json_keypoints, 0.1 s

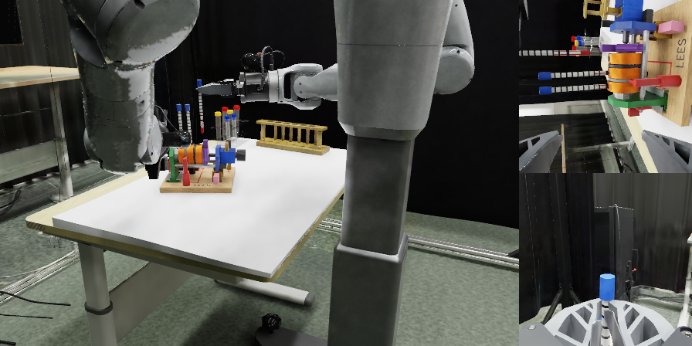R 436 -160 235, 88 48 -3, 48 -88 -4, 6. L 433 7 153, 39 -88 -26, -12 23 -97, 59. Camera -139 736 389, 41 -85 -32, -90 -43 0
{"right": {"points": [331.1, -217.4, 237.9, 430.2, -148.6, 235.3, 442.6, -171.5, 234.2]}, "left": {"points": [386.7, 112.7, 184.3, 428.6, 15.8, 114.8, 438.2, -2.4, 191.1]}}

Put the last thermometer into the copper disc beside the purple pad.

{"right": {"points": [333.8, -214.1, 236.1, 434.8, -148.5, 234.4, 444.4, -166.5, 233.3]}, "left": {"points": [386.6, 112.7, 184.2, 428.4, 16.0, 114.1, 438.2, -2.6, 191.6]}}
